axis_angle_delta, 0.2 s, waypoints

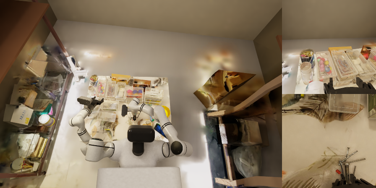R 333 34 14, 1 1 -100, 100 0 1, 20. L 421 330 208, 78 -22 -59, -24 -97 4, 64. Camera -122 6 1365, 46 -2 -89, 0 -100 2

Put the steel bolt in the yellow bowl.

right position: -0.1 -0.1 -0.1; gripper: 0.0
